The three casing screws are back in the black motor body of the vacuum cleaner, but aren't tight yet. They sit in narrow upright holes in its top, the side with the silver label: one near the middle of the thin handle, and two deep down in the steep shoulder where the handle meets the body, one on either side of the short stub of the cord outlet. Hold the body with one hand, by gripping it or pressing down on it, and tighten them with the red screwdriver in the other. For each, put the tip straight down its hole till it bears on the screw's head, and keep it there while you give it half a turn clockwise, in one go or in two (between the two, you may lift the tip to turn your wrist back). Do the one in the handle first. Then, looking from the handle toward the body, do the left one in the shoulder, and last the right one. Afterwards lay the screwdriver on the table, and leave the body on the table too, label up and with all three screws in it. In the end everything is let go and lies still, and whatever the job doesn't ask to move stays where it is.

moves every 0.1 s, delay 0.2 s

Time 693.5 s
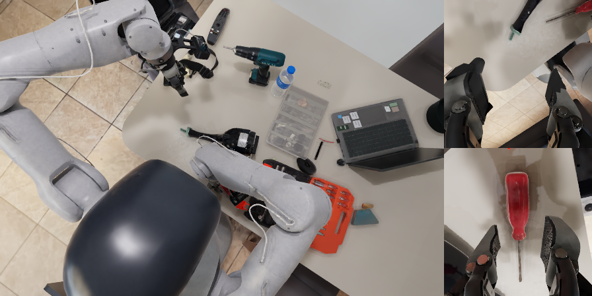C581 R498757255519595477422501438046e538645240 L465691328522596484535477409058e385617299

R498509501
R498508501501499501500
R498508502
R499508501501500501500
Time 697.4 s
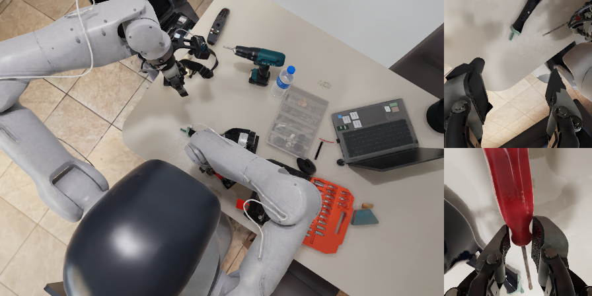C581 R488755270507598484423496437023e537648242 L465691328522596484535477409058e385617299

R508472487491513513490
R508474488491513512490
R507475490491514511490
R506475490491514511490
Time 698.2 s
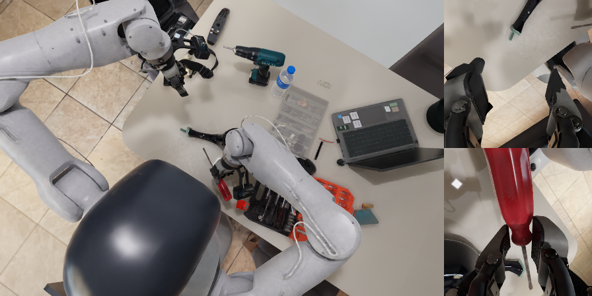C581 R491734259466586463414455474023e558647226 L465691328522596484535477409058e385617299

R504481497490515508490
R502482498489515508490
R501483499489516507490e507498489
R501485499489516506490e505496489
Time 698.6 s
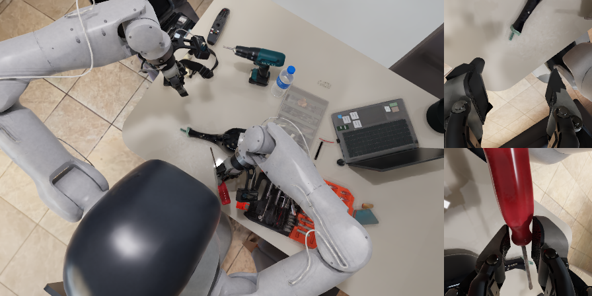C581 R492725257448575460418443499023e562647220 L465691328522596484535477409058e385617299

R502486501489515505490
R501486502488515506490
R500487503488515506490
R500488503488515505490
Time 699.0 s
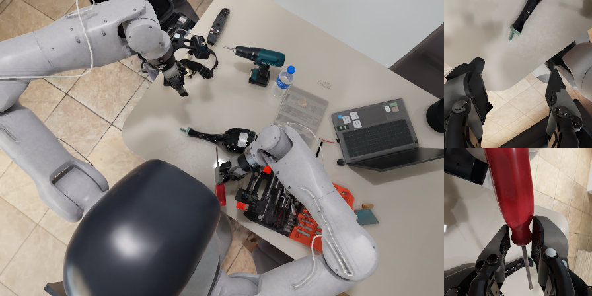C581 R491718257433563461426438526023e565647216 L465691328522596484535477409058e385617299

R499489505488515504490
R498490506488516504490
R496492506488516504490
R496492506487515504490
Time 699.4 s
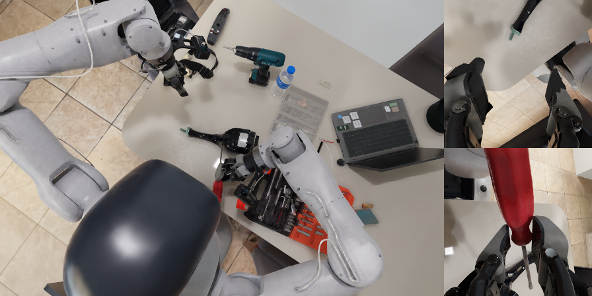C581 R490712259421551467439440552023e568649212 L465691328522596484535477409058e385617299

R496493507487514504490
R496494509488515504490
R495495510488515503490
R494495510487515503490
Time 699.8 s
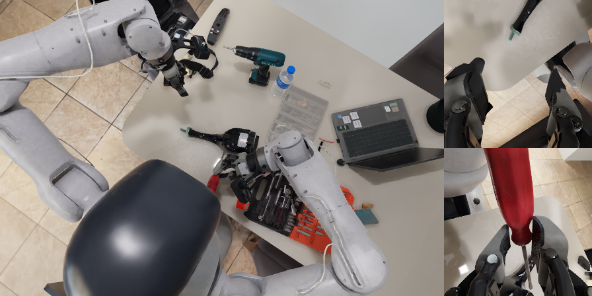C581 R488708262412541477457448574023e570651208 L465691328522596484535477409058e385617299

R493496512487515503490
R493497512488515503490e499494497
R493498514488515503490e498491499
R493499515488514502490
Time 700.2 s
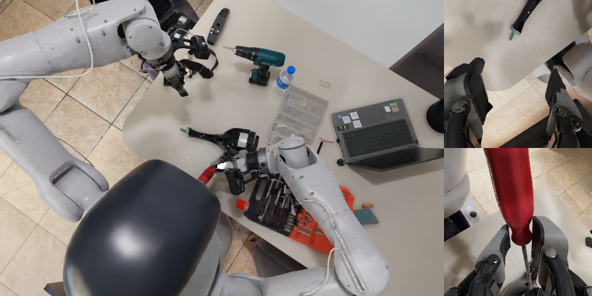C581 R486706268406534492478461590023e571652206 L465691328522596484535477409058e385617299

R492500516488514502490
R491501517489515502490
R490502519490515502490
R490503520490515502490
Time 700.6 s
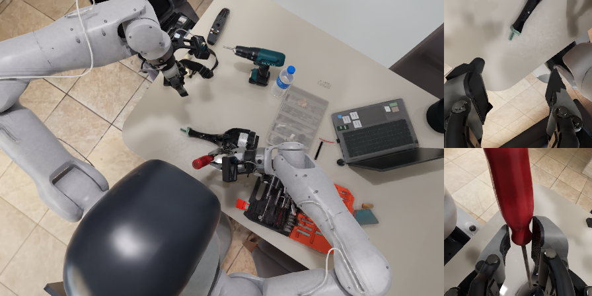C581 R483705276405529508501477597023e571649206 L465691328522596484535477409058e385617299

R489505522490516502490
R489506523491516502490
R489507524493516502490
R488507525494517502490
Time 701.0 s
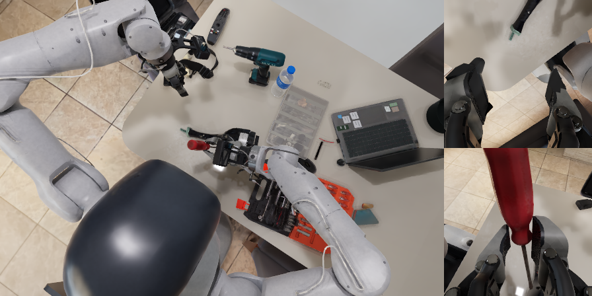C581 R479705286408528527526491596023e569647208 L465691328522596484535477409058e385617299

R487509526494517503490
R487510526495517503490
R488511528498518503490
R487512528499518503490e495521519
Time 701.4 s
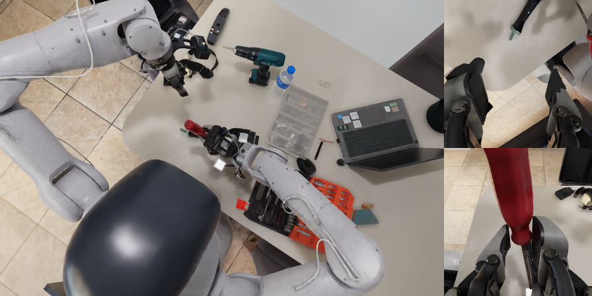C581 R477708299417527549551500586023e567648212 L465691328522596484535477409058e385617299

R486513527501517503490e494525522
R487512527502516502490
R489508515501509502490
R491507513502508501490
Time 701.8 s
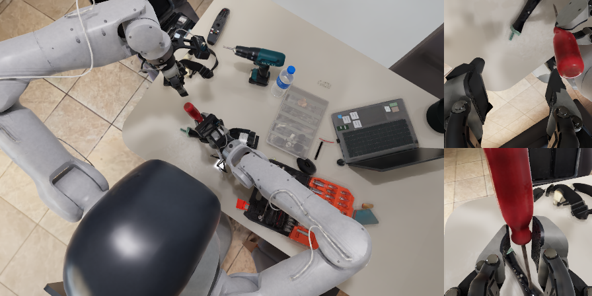C581 R474712312434524571573501568023e565654220 L465691328522596484535477409058e385617299

R496507518504511501490
R493508516503510501490
R494506510501505501490
R494504508502504501490
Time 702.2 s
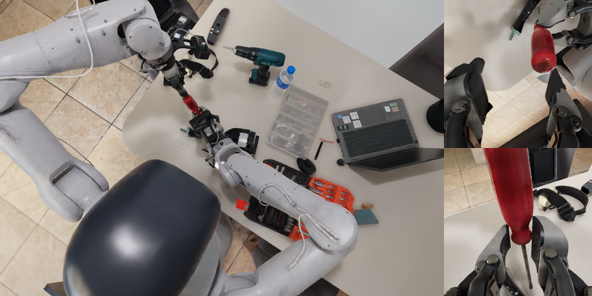C581 R473715319445520581583499556023e561660226 L465691328522596484535477409058e385617299

R498503510503506500490e495516507
R496505508502505500490
R496504507502504501490
R497503507502503501490
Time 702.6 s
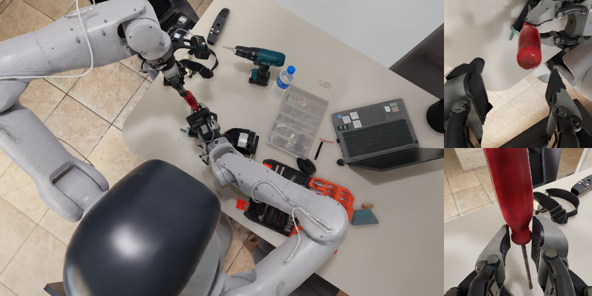C581 R472716323452518586587498549023e559665230 L465691328522596484535477409058e385617299

R497503507502503500490
R498503507502504500490
R497502505502503501490
R497501502
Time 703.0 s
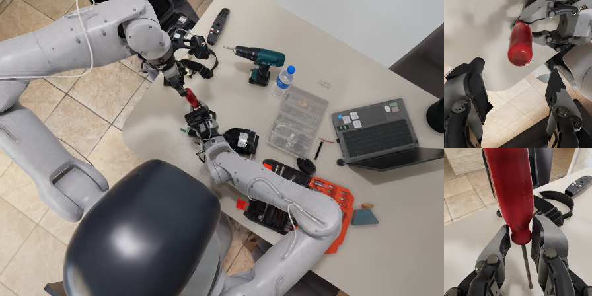C581 R472717326457515589590497544023e557669232 L465691328522596484535477409058e385617299

R498501501
hold
hold
hold
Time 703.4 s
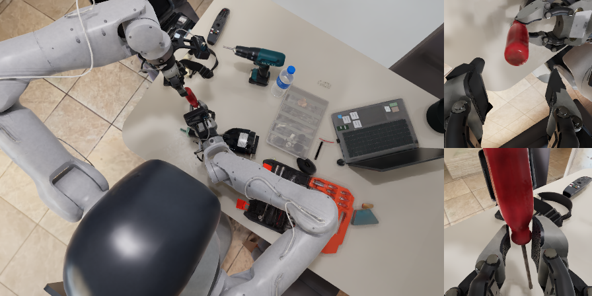C581 R471718327459514590591497542023e556671233 L465691328522596484535477409058e385617299

L503511501498500498500
L507523501497500497500
L507531498
L505529495
L503523495
L503519496
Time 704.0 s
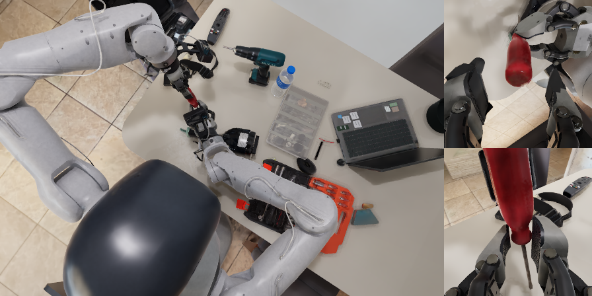C581 R471718327459514590591497542023e556671233 L468699328525595482534474410058e387620301

L503516496
L502514496
L501512498
L501510498
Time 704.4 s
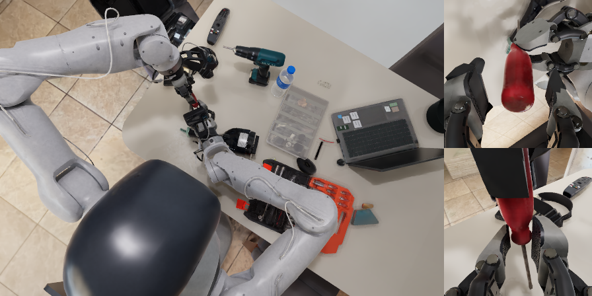C581 R471718327459514590591497542023e556671233 L470706327525595482534474410058e389621303

L500507498
L500507498
L501507499
L501508499
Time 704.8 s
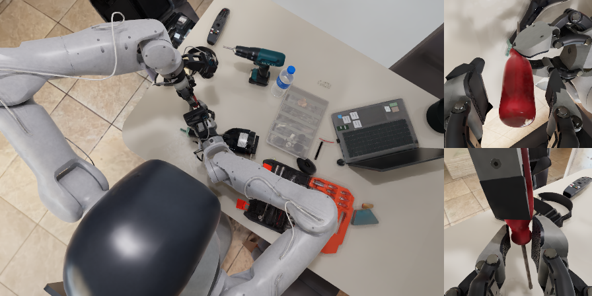C581 R471718327459513590591497542023e556671233 L471709326525595482534474410058e390622304

L500507499
L500505499500500501460
L499503499500500501460
L499501499500500500460
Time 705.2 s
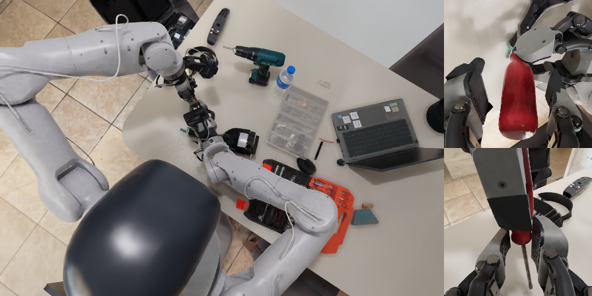C581 R471718327459513590591497542023e556671233 L471711326525595482534474410052e391622305

L499501500500499500468
L499501500500499500468
L500501500500500500468
hold
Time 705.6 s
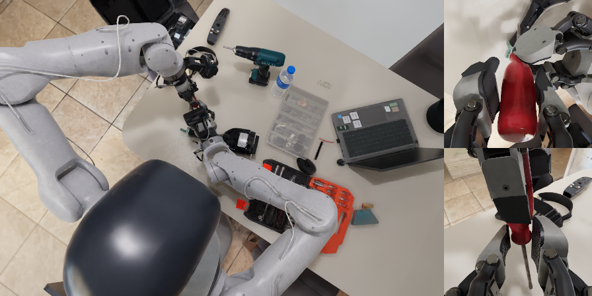C581 R471718327459513590591497542023e556671233 L471712326524595482534474410033e391622305

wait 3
R500500500500500500524
R500500500500500500524
R500500500500500500520
hold
hold
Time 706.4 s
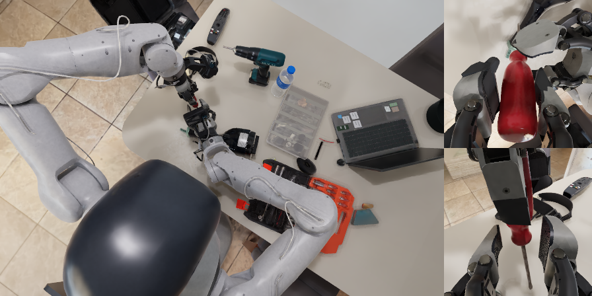C581 R471718327459513590591497542043e556671233 L471712326524595482534474410033e391622305

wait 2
R504499491
R508497483
R510497479
R510497480
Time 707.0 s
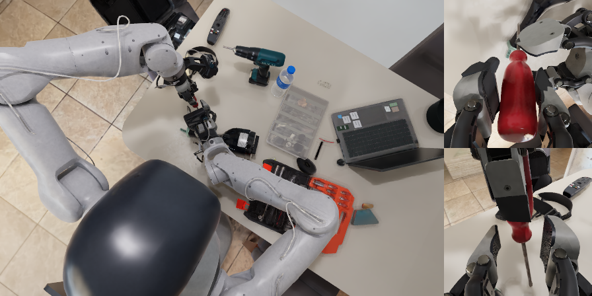C581 R472717325459513590591497542045e557671232 L471712326524595482534474410033e391622305

R514497477495500506500
R518495474490501512500
R521495476488502515460
R518494477489502516460e523507463
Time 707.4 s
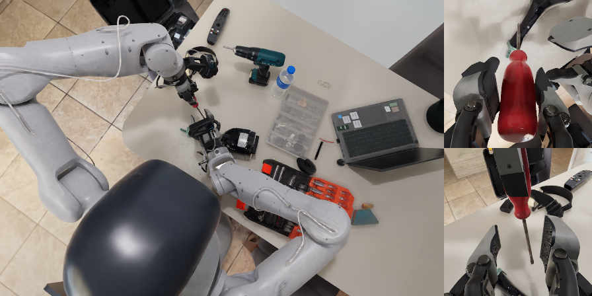C581 R476716316458515589590504542045e563670225 L471712326524595482534474410033e391622305

R516496479488503515469e519510466
R513498480488504515489
R509498483488505515500
R507500484488505515500
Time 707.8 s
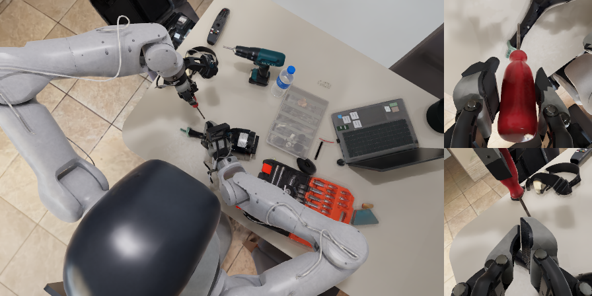C581 R482715307456521588588530537000e571671212 L471712326524595482534474410033e391622305

R503501486488505515500
R501503488488506514500
R497504490488507513500
R496505492488508513500
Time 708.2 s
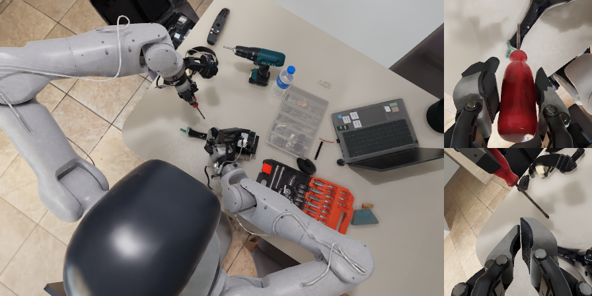C581 R485715302458527587582553523000e574675205 L471712326524595482534474410033e391622305

R492506495489508513500e496524502 L500501496501500501490
R489508497489509512500e493528506 L501503491503500502490
R485510499488510512500 L502503489504500503490
R482511500489510512500 L502503489503500503490
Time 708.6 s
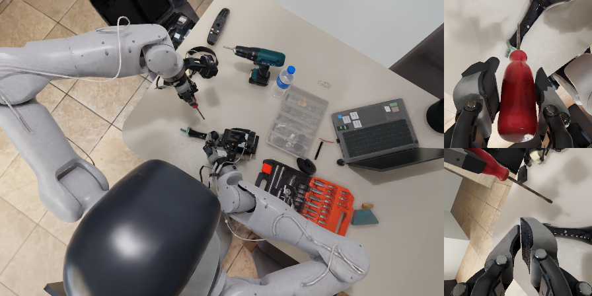C581 R484718299464535586572569502000e573682204 L471712325524596483535475410033e391622304

R480513504490511511500 L502503489503500502490
R480516506489512510500 L502503489504500502490
R477516508490512510500 L502502489504500503490
R476517509491513510500 L502502489504500503490
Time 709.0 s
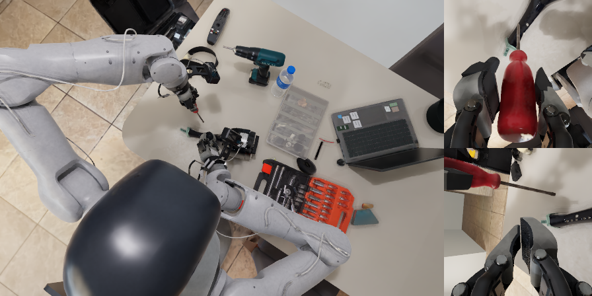C581 R479724300473544586559578479000e566693211 L471714321520597487536480409033e393619303

R475521510491514509500e463527527 L502503489503500502490
R475522511491514509500e461522526 L502503488503501502490
R476523513493515508500 L502503489504501502490
R477524513494516508500 L503503489504500503490
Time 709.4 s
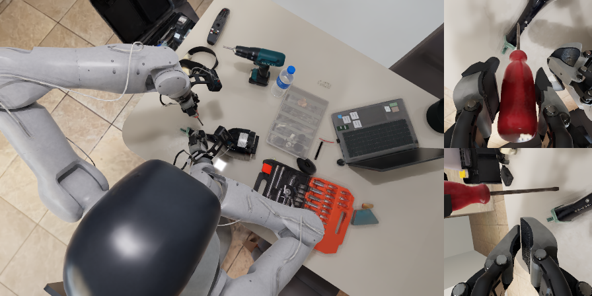C581 R472731305485552584543580458000e553706220 L472715316517598492537486408033e395617302

R479527512495516508500 L502503489503500503490
R482527512496516508500 L502502488503500502490
R487528511497517508500 L502503489503500502490
R489528510498517508500 L502503489504501502490
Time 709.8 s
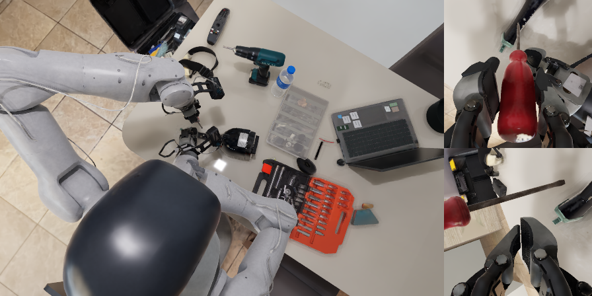C581 R465741310499557582522580445000e537715226 L473716312513599496538492408033e398615300

R493518505499510504500 L502502493503501502490
R496516503500509503500e479515491 L501501493
R500517504502511504500e478517488 L501501494502499501490
R500521501500511505500 L501502493502499502490
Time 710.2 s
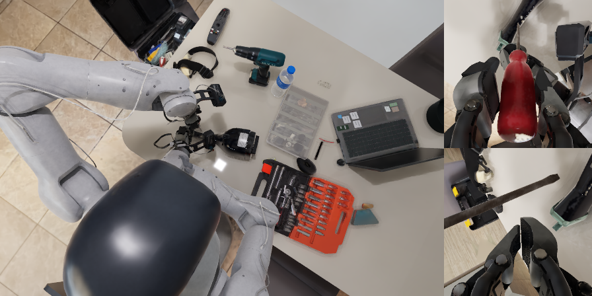C581 R463750314510558581505581441000e525721227 L473717308510599500537496407033e401613299

R499512500500506503500 L502501496
R501508501501504502500 L501501497502501501490
R503508501502505503500e490510489 L500501497
R503510500502505502500e488512487 L501501496
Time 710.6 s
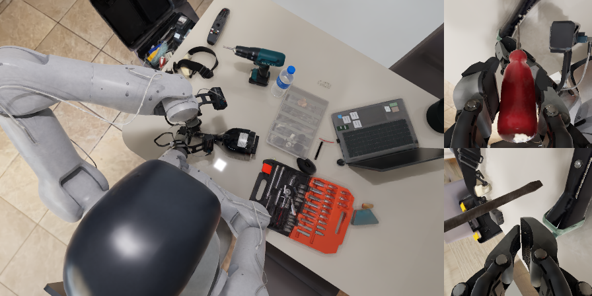C581 R463755315517558580494582443000e519726223 L473718306508600502538499408033e403612298

R501511498500505503500 L501501498
R501508499500504502500 L501501498501500501490
R501506500501504502500 L501501497
R502507500502504502500e490508489 L501501497501500501490
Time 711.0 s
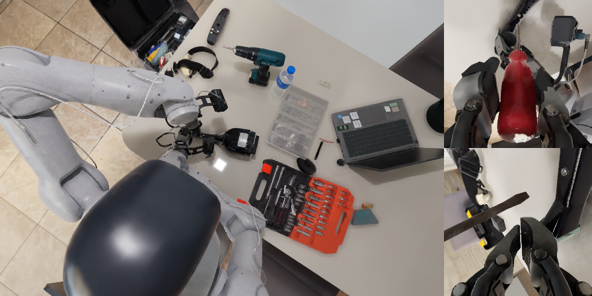C581 R465758315521556580487583445000e515729220 L474718305508600503538500407033e403612298

R501506500501503501500e489509488 L500501498
R499506498
R499502499
hold
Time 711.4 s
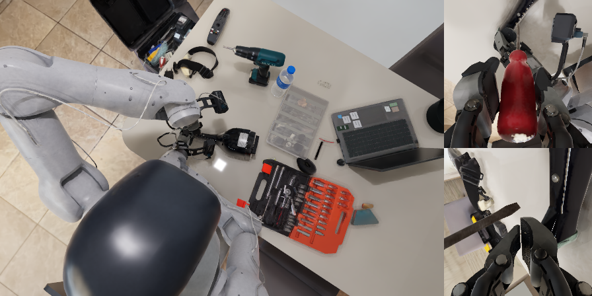C581 R466760315524555580484584448000e513731217 L474718304507600504538501407033e405612297

hold
R500503501
R501506501
R502506501
R501505499e494506491
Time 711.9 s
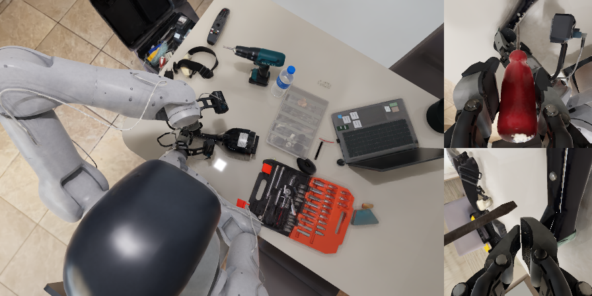C581 R465761315524555580483583447000e512731217 L474718304507600504538501407033e405612297

R500505498e493507488
R499507496
R499505497
R500505497
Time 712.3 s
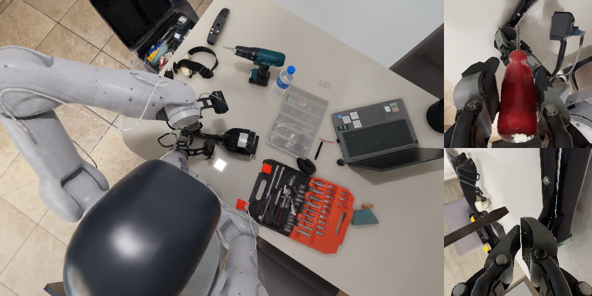C581 R466762315524555580484584448000e510732214 L474719304507600504538501407033e405612297

R499506496e494505490
R499506497e494505490
R499506496
R500506497
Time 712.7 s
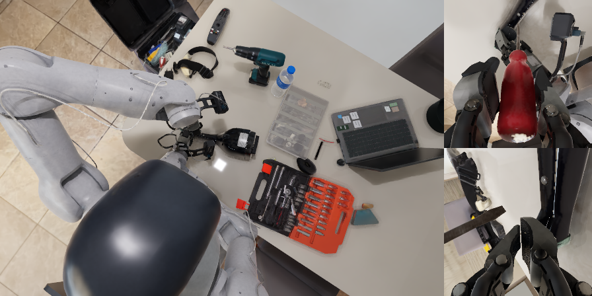C581 R465763315524554581484584449000e509733213 L474719304507600504538501407033e405612297

R500506497
R500506497
R500506497
R500506497
R500506497
R500506497 L499501500500491498490
R500507497 L498502500500483497490
R499507496 L499503500499481498490
R499508496 L501502501498481499490
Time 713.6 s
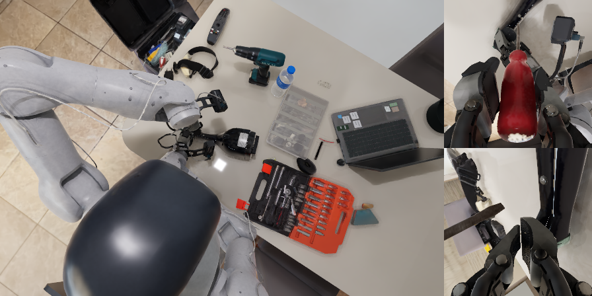C581 R465763315524554581483584449000e508734212 L474719304508600505546501411033e404612298

R500508496e494505490 L502502501498481499490
R500507497e492505489 L503502502498481499490
R499508496 L502503502497481499490
R500508496 L502502502498481499490
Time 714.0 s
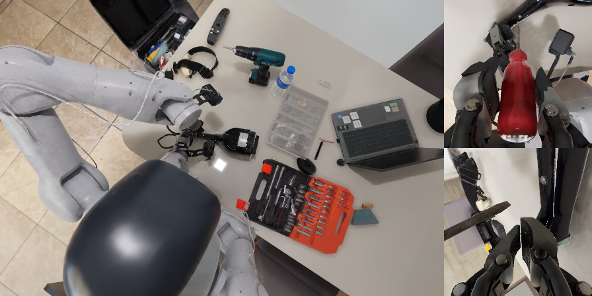C581 R465763315524553581484585449000e508734211 L474720304508600505569499428033e403614299

R500507496 L502502502498480499490
R500507496 L502502501498481499490
R500507496 L502503501498481499490e507494495
R500507496 L502502501498481499490e511489490
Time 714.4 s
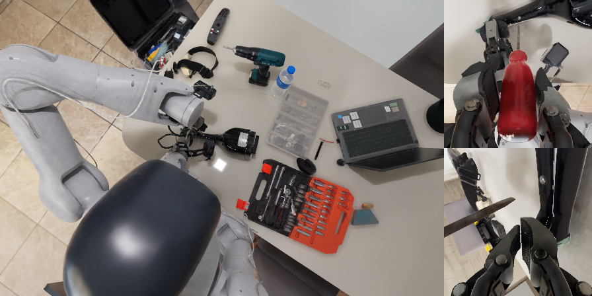C581 R465763315524554581483584449000e506735210 L474721305507600505587496451033e404616301

R500507497 L500502505500480500490
R500507497 L500502504500480500490
R500507496 L500502501499481499490e514487485
R500507496 L500503501499481499490e519482479
